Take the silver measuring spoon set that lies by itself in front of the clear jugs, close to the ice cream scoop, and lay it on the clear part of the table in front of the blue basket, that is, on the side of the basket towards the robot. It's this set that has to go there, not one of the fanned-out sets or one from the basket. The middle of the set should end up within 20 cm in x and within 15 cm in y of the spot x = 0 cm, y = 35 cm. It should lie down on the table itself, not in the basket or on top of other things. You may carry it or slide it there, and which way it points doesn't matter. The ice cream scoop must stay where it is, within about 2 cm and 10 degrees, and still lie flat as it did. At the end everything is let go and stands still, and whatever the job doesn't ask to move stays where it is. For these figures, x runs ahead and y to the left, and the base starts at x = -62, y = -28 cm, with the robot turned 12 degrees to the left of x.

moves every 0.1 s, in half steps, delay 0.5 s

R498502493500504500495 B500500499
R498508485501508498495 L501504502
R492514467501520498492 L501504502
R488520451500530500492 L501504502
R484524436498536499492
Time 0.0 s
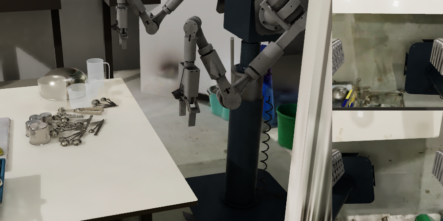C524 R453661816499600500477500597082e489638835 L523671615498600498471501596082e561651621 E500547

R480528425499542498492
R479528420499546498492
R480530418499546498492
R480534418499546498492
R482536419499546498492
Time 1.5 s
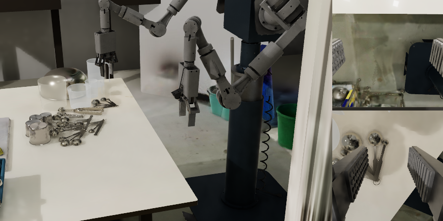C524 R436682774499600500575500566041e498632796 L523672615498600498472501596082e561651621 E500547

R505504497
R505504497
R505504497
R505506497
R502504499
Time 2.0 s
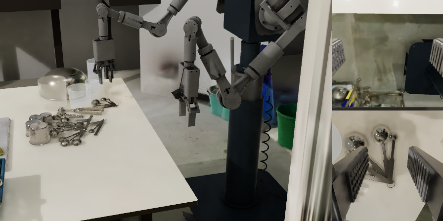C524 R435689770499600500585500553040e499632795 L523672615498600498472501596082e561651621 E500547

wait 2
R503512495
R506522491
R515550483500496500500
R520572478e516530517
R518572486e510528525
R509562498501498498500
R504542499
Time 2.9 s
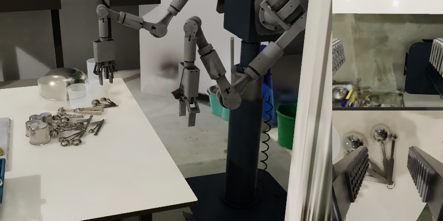C524 R436691770500600500585500553040e500633795 L523672615498600498472501596082e561651621 E500547

R504526499
R500512500
R500504500e495504513
Re495504513
R499500504
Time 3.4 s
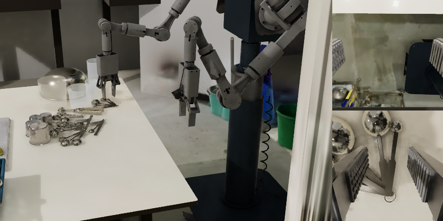C524 R439706766500600500583500555040e503638798 L523672615498600498472501596082e561651621 E500547

hold
hold
hold
R501502502
R501504504
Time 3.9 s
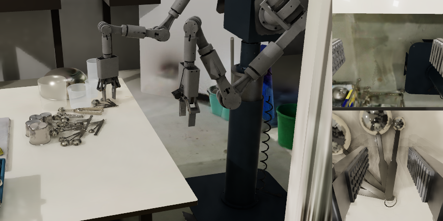C524 R439709765500600500583500556040e502639799 L523672615498600498472501596082e561651621 E500547

R501504504501500502500
R499502504
Re490502522
R500504500e485500525
R498506506
R499504504
R499504502
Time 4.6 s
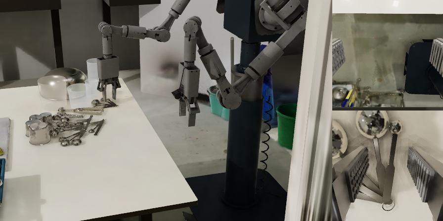C524 R439709766499600500583500555040e503640800 L523672615498600498472501596082e561651621 E500547

R500504500
R500504500e490498514
R500506500e489498518
R499506504
R500504500
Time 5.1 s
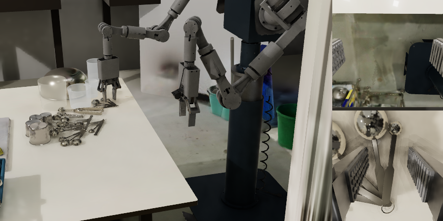C524 R439710766499600501583501556040e501640803 L523672615498600498472501596082e561651621 E500547

hold
R500502500
R499504502
R500500500
R500500500
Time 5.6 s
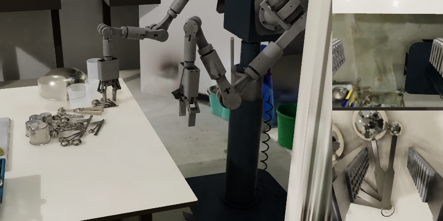C524 R439711766499600501583501556040e500640806 L523672615498600498472501596082e561651621 E500547

hold
R500498500
R502496501
R502498501
R500498500500500500495
R500496500500500500495
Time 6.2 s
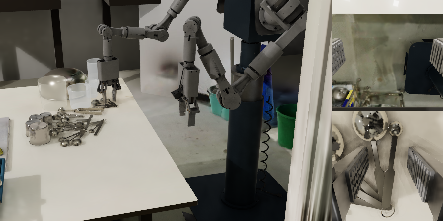C524 R439711766499600500583501555040e500640806 L523672615498600498472501596082e561651621 E500547

R500496500500500500492
R500500500500500500492
R500500500500500500492
R499500502500500500492
R500500500500500500492
R500500500500500500492
R500500500500500500495
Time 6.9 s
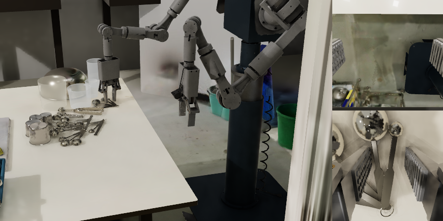C524 R440711767499600501583500555032e500640806 L523672615498600498472501596082e561651621 E500547

R500500500500500500495
R502488499500500500506
R505476497
R509452488500496500500
R515432481500494500500
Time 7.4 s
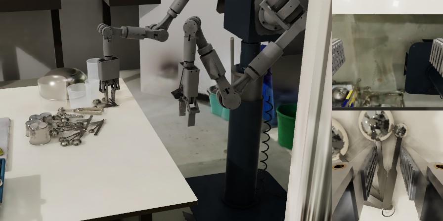C524 R440711767499600501583500555025e500640806 L523672615498600498472501596082e561651621 E500547

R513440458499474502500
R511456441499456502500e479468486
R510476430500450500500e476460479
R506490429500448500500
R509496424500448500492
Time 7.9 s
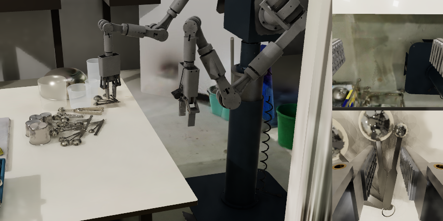C524 R441704766500600501583499556025e500639805 L523672615498600498472501596082e561651621 E500547

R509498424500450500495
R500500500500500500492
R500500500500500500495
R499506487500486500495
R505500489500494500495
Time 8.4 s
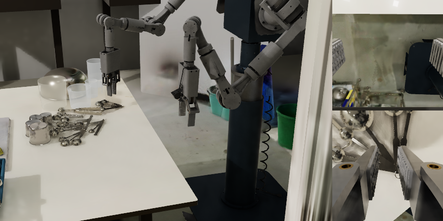C524 R444696750499600501553500585018e496631799 L523672615498600498472501596082e561651621 E500547

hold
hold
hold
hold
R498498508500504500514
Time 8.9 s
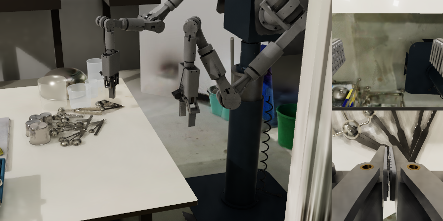C524 R445697743499600500539500592000e495626795 L523672615498600498472501596082e561651621 E500547

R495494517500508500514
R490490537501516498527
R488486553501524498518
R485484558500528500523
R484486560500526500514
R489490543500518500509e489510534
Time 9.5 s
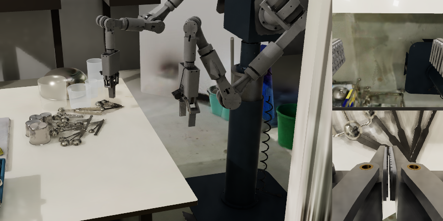C524 R445696744499600500541501591005e495627796 L523672615498600498472501596082e561651621 E500547

R493494527500512500500e491506527
R496496514
hold
hold
hold
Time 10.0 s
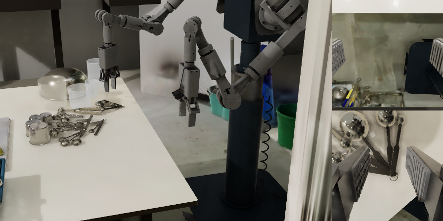C524 R442693757500600500560500580037e494631803 L524672615498600498472501596082e561651621 E500547

R500512500
R502522499500498500500
R504544499500494500500
R504564499500494500500
R508562500
R506550500500498500500
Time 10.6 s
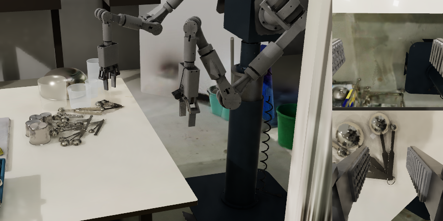C524 R441692759499600500563500578038e493632806 L523672615498600498472501596082e561651621 E500547

R504534499
R504524501
R502512501
hold
hold
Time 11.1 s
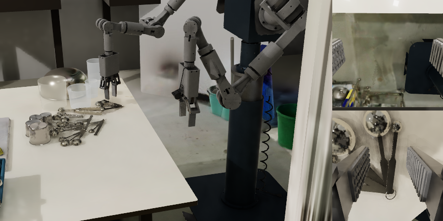C524 R442704759499600500560501580038e496635807 L523672615498600498472501596082e561651621 E500547

hold
R500502500
R500504500
R502504501
hold
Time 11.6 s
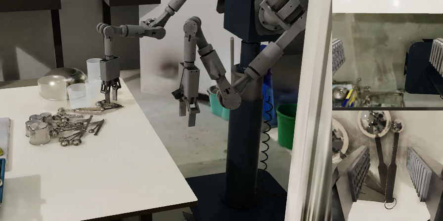C524 R442709759499600500560501580038e497637807 L523672615498600498472501596082e561651621 E500547

R500504500
R500504500
R500504500
R500506500e492494506
R500506500e492494506
R497504503
R500504500
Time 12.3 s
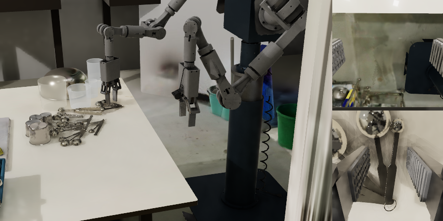C524 R442710759499600500560501580038e497637807 L523672615498600498472501596082e561651621 E500547

R500504500
R500504500
hold
R500504500
R500500500
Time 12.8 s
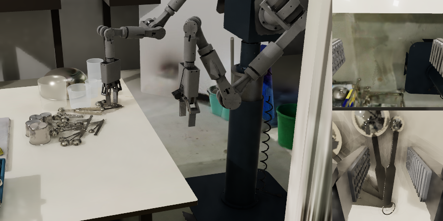C524 R443711759499600500559500580038e497637808 L523672615498600498472501596082e561651621 E500547

R500500500
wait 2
R500498500500500500495
R500496500500500500495
R500498500500500500495
R498500499500500500492
R498500499500500500495
R498500500500500500492
R500500500500500500492
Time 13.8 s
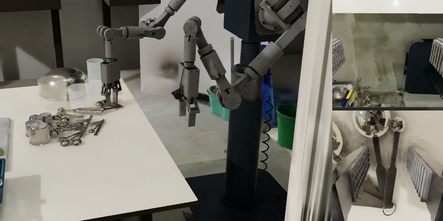C524 R443711759499600500559501580038e497637808 L523672615498600498472501596082e561651621 E500547

R500498500500500500495
R500500500500500500492
R500500498500500500495
R502490499500500502495
R504478499500500502495
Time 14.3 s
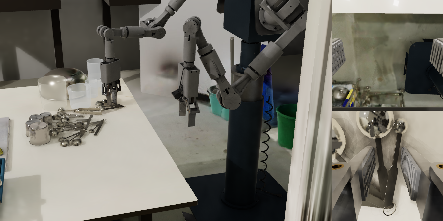C524 R443711759500600500559500581026e496637808 L523672615498600498472501596082e561651621 E500547

R510456494500498500506
R514436487500494500500
R510440461500480502500
R507452440500466500500
R503472424500460500500
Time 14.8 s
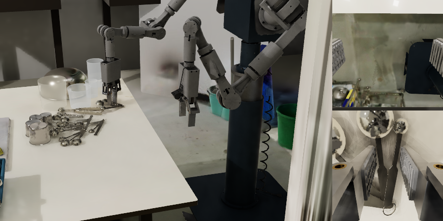C524 R443710760499600500559500580024e496637808 L523672615498600498472501596082e561651621 E500547

R498488413500460502500
R501496424500466500500
R500494434500472500500
R501496455500482500500
R501494471500490500500
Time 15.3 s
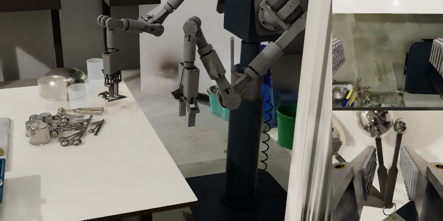C524 R446697751499600501544500590024e494631803 L523672615498600498472501596082e561651621 E500547

R500496485
R499498496
hold
hold
B504504505
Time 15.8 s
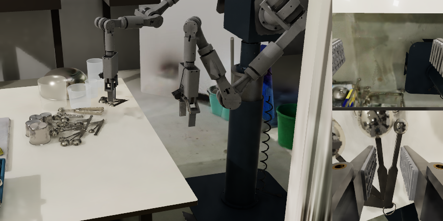C524 R446697734499600500520500598024e493618791 L524672615498600498472501596082e561651621 E500547

B507507511
B510511514
B513513517
B513513518
B513513519
B513513519
B513513519
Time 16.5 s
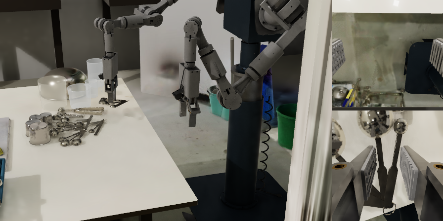C524 R446697732499600501518500598024e493617787 L524672613498600498471501596082e562651620 E500547

B513513519
B513514519
B513514519
B513514519
B513513519
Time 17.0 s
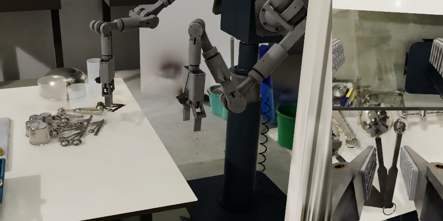C524 R444697719499600500513500599024e488617777 L527672605498600498467501594082e564651613 E500547

B513513518
B513513518
B513513519
B513513519
B513513519
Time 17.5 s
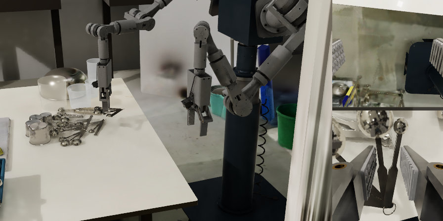C524 R442697706499600500509500600024e484617766 L531672596498600498462501593082e568651606 E500547

B513513519
B513513519
B513513519
B513513519
B513514519
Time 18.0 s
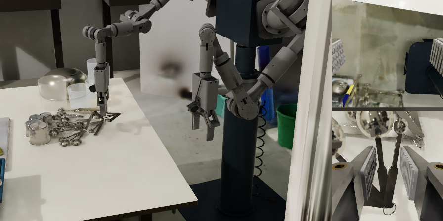C524 R441697694499600500504500600024e480617756 L535672587498600498458501591082e571651599 E500547

B513514518
B513514518
B513513519
B513513519
B513513519
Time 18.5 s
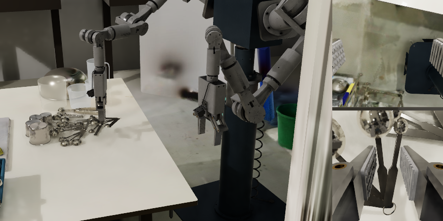C524 R441697681499600500499500600024e477617745 L540672579498600498454501589082e575651592 E500547

B513513519
B513513519
B513513519
B513513519
B514513519
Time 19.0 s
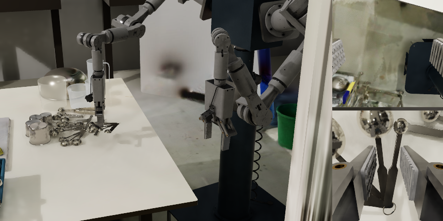C524 R441697668499600500495500600024e474617733 L545672571498600498450501587082e580651586 E500547

B514513519
B514513518
B513513518
B513513519
B513513519
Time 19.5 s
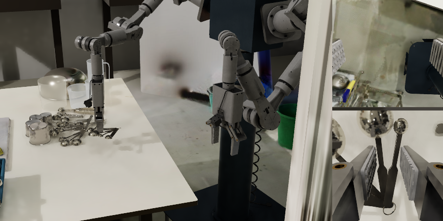C524 R442697655499600500490500600024e472617722 L550672563499600497446501584082e584651579 E500547

B513513519
B513513519
B513513519
B513513519
B513513519
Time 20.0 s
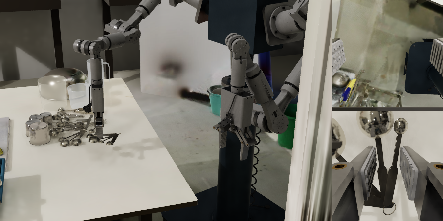C524 R444697643499600500486500599024e470617711 L555672555499600497442501582082e589651573 E500547

B513513519
B513513518
B513513518
B514513519
B514513519
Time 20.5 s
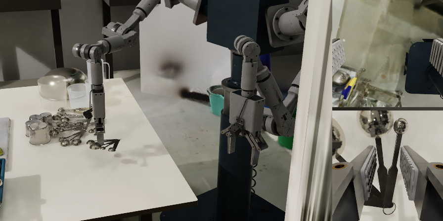C524 R446697630499600500481500598024e469617699 L561672548499600497438501579082e594651567 E500547

B514513519
B513513519
B513513519
B513513519
B513513519
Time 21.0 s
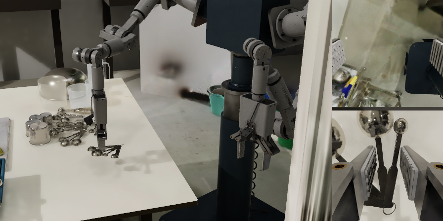C524 R448697618499600500477500597024e469617688 L568672541499600497435501576082e599651562 E500547

B513513519
B510510513
B506506508
hold
hold
